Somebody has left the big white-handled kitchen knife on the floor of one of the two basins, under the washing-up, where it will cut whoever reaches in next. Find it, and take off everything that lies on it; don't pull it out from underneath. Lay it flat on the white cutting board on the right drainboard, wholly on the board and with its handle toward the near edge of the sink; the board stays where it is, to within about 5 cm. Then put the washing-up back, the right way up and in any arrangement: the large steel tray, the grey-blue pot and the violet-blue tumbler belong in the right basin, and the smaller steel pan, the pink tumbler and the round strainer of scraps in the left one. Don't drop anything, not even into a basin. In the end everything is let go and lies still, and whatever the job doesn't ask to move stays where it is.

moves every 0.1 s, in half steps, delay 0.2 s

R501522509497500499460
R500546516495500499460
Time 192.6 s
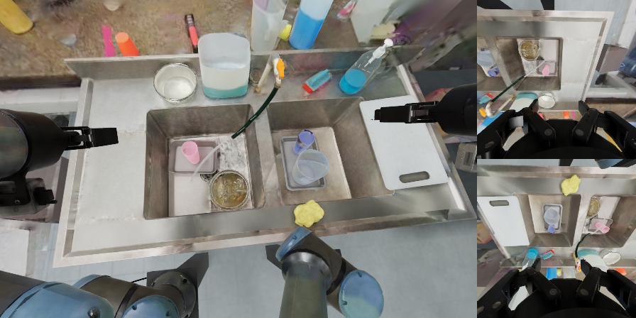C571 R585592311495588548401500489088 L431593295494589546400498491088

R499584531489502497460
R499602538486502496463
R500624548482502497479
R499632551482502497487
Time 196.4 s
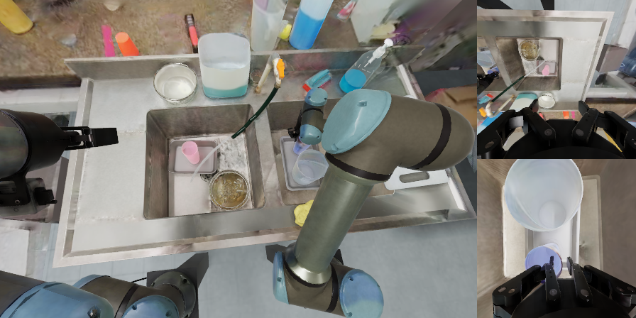C571 R585734358510599492401510493032 L431593295494589546400498491088

R501508502500502500468
R501502502500502500468
R500500500500500500470
R500502500500500500487
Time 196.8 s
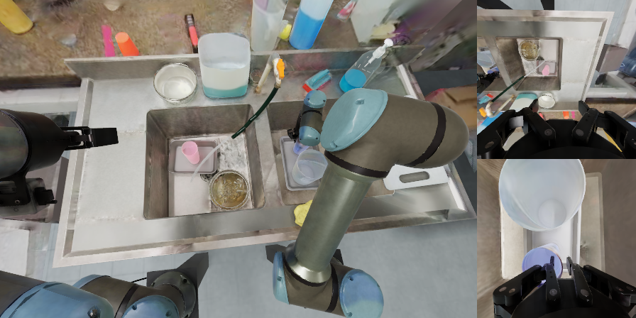C571 R585736359510599492401510494014 L431593295494589546400498491088

R500502500500500500493
R500500500500500500493
R499500498500500500493
hold
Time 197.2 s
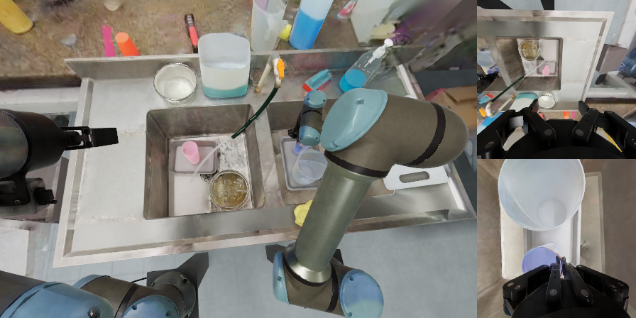C571 R585736359510599492401510494007 L431593295494589546400498491088

R501480497
R501460497
R500438500
R501434502
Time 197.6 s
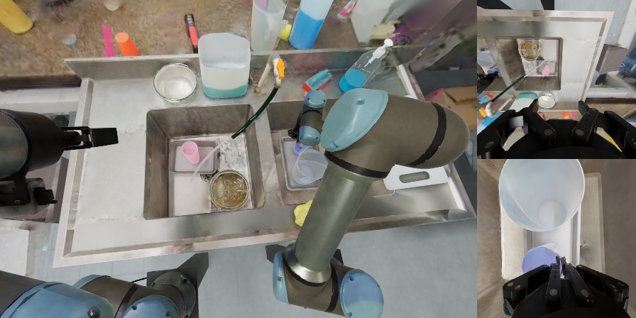C571 R585733358510599492401510494007 L431593295494589546400498491088

R501454502
R501480502
hold
hold
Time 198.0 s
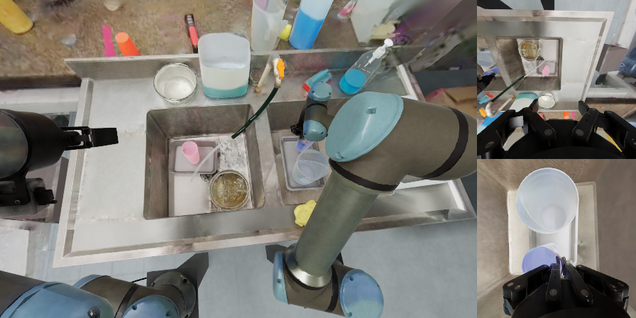C571 R585725358510599492401510494007 L431593295494589546400498491088

R510478506
R521458513502498499494
R556444530506496499494
R581446541508496498494
R612470551509496499494
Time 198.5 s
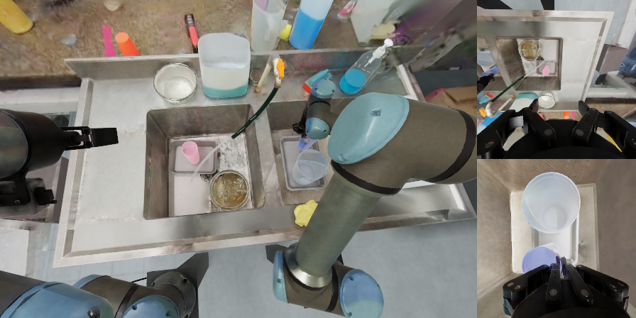C571 R589720360511599493401510493007 L431593295494589546400498491088

R622494552507496500494
R626526550506496503494
R618540545506496506494
R588556533503496505494
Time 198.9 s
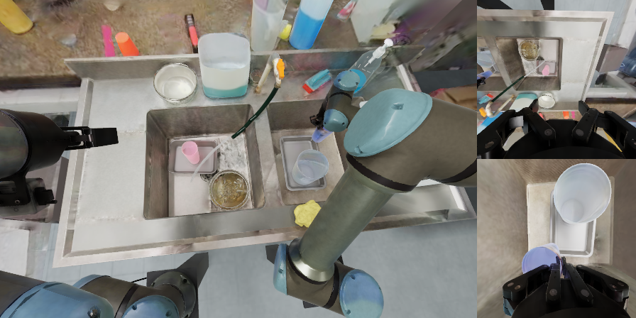C571 R608717368511599498401511491007 L431593295494589546400498491088

R561564523
R524572509
R510572506
R500558500
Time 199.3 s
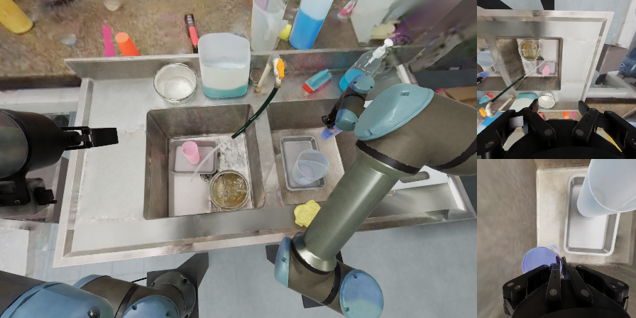C571 R624729374508600500401508489007 L431593295494589546400498491088

R499542503
R498520501501500502526
R499508503501500502526
R501500502501500502526
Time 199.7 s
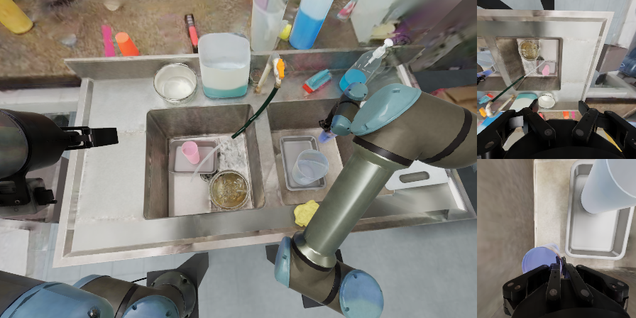C571 R623737374508600499401508489007 L431593295494589546400498491088

R500500500500500500513
hold
hold
hold
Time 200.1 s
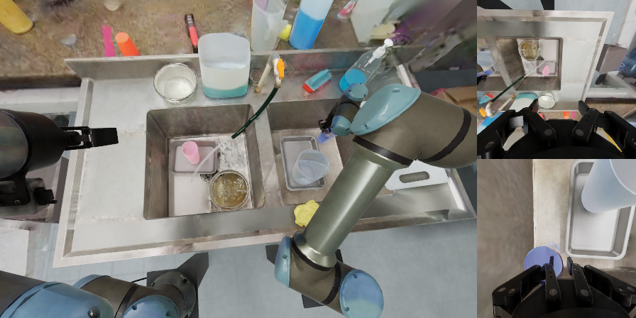C571 R623737374508600500401508489032 L431593295494589546400498491088

R500476500
R498454501
R495430499502500499506
R490426494502500499506
R471434473499500498506
R453446453
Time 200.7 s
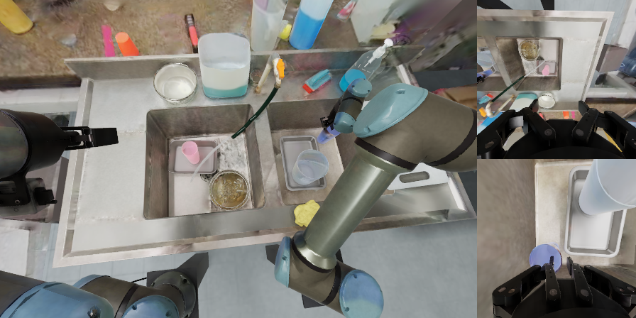C571 R623729374508600500401508489035 L431593295494589546400498491088

R425462425498502497500
R413468412497504495500
R405474398497504495500
R406476397498502497500
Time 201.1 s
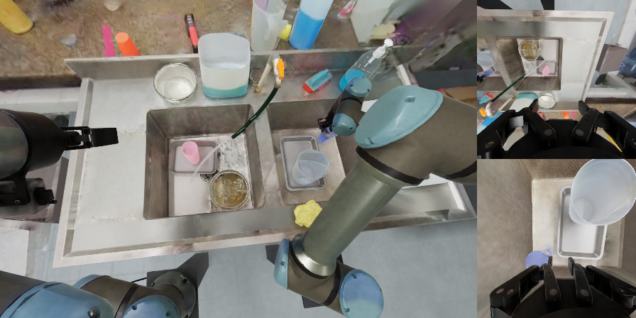C571 R611720361510600498401509490038 L431593295494589546400498491088

R409478393496502498500
R411480392
R414482395496504498500
R418486397496504498500
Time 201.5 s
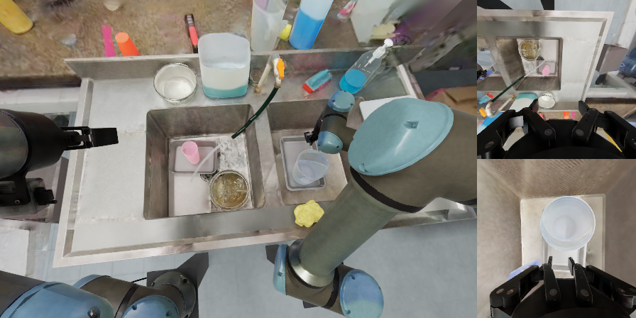C571 R594716342511599495401511492038 L431593295494589546400498491088

R433502416
R449516430
R473534460
R486542476
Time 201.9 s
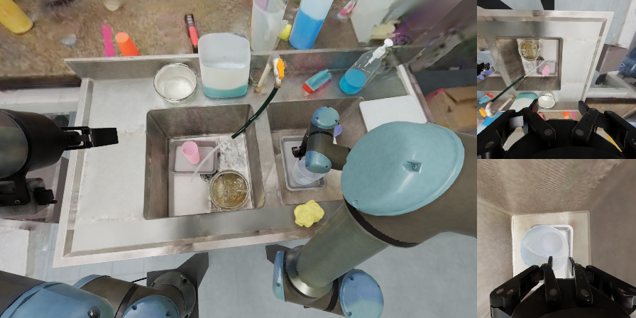C571 R582715327512599493401512493038 L431593295494589546400498491088

R496532493
R497514495
hold
hold
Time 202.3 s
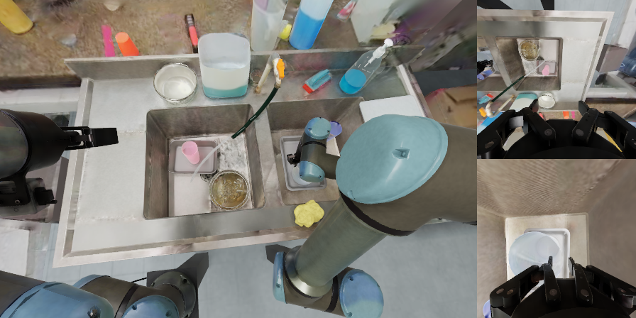C571 R579721322512599494401512493038 L431593295494589546400498491088

hold
R498508501
R498516501497502499500
R497518502
R499518503
R498520501
R501520502
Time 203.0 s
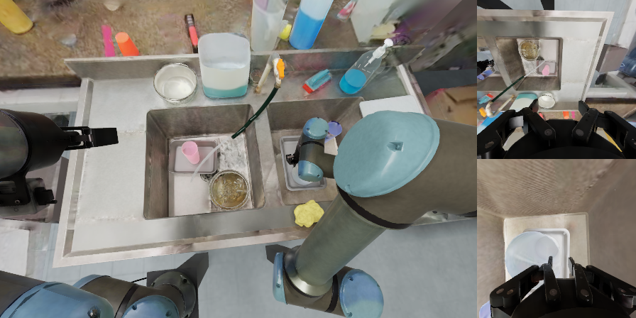C571 R578724322513599492401512494038 L431593295494589546400498491088

R501520502
R503520501
R502520499
R502520499
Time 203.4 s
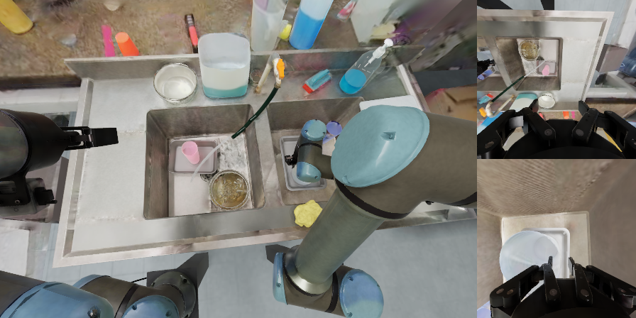C571 R578728323513599492401512494038 L431593295494589546400498491088

R502520499
R502518499
R503510501500500500462
R503502501500500500462
